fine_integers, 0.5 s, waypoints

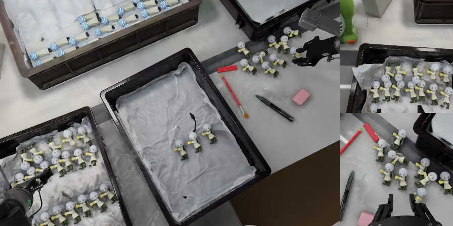R 418 -520 101, 37 27 -89, 64 -77 3, 30. L 398 312 136, 43 3 -90, 6 -100 0, 70. Camera 174 28 961, 27 -13 -95, -43 -90 0
41828,-52019,10097,-27510,-9975,-6854,3049,39790,31200,13637,-30471,-895,-6971,6951

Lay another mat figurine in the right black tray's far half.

42568,-52935,7001,-27303,-10150,-6848,3144,39887,30931,13878,-30519,-847,-7091,7040
